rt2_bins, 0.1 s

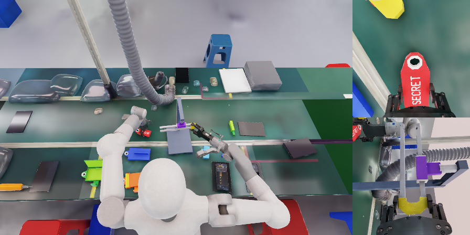R 466 -157 267, 65 76 -1, 1 1 100, 54. L 576 173 31, 0 0 -100, 95 -32 0, 49. Camera -97 -16 1244, 55 -3 -84, -4 -100 2

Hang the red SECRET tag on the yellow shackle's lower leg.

0 128 128 128 128 128 128 209 128 127 133 122 129 140 230
